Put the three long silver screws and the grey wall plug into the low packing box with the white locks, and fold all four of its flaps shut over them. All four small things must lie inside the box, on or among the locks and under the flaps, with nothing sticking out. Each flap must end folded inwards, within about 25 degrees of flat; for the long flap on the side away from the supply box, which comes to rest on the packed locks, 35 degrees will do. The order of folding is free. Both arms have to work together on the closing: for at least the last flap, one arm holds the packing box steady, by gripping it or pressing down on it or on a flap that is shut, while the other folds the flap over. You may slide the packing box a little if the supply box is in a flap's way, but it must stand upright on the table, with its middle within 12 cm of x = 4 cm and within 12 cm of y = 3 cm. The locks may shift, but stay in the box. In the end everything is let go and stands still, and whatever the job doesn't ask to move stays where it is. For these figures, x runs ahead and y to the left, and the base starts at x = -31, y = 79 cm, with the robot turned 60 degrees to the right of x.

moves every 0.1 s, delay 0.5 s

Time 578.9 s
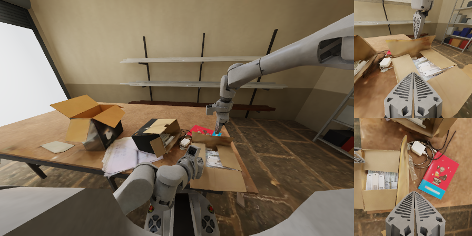C527 R569601392502599514515486598000e604494311 L535615352548553570582500443000e420594266 E500527

L502496497e505504493
L502495497
L501495498
L501497498
L502499498
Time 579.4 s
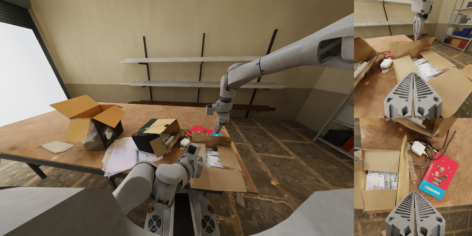C527 R569601392502599514515486598000e604494311 L535613351548553570582500443000e422595265 E500527

L502499498
L502499498
L502500498
L502500499
L502499499
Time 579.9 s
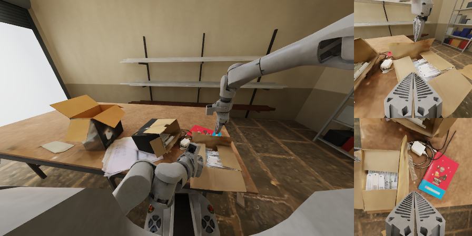C527 R569601392502599514515486598000e604494311 L534611351548553570583500444000e422595264 E500527

L502499498
L502500498
L502500498
L502499499
L502499499
L502500498
L502500498
R499501495 L497499496500505500500
R499501491 L491499494499508500500
R501499489 L488498494499509501500
R502498493 L492499495499506502500
R503499493 L492499495499506502500e473480513
R503499490 L491497495499508501500e462470516
R503500488 L484495500501508502500
R504500492 L490497498500507501500
R504500492 L492498496499507501500
